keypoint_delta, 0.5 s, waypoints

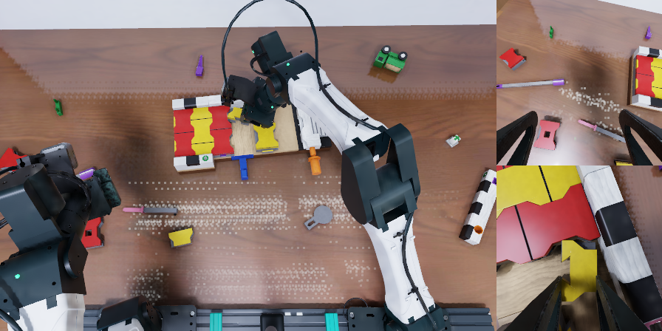R -23 740 411, -49 87 11, 22 0 98, 31. L -308 582 191, -24 69 69, 94 1 33, 80. Camera 794, -2 93 35, 100 2 0

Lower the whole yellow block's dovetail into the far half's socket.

R513499507503500496494499488 L500500500496500498504500501
